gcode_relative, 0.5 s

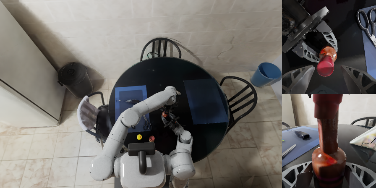R 417 -207 56, 85 49 -21, 50 -86 1, 46. L 417 -203 165, 0 -1 -100, 19 98 -1, 43. Camera -80 -9 1356, 48 0 -88, -5 -100 -2

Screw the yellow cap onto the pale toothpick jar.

T1 G91 G1 X0.3 Y0.6 Z15.4 A0.0 B0.1 C0.0 S32.8
T2 G91 G1 X-30.6 Y43.2 Z9.4 A0.2 B0.2 C10.1 S59.2
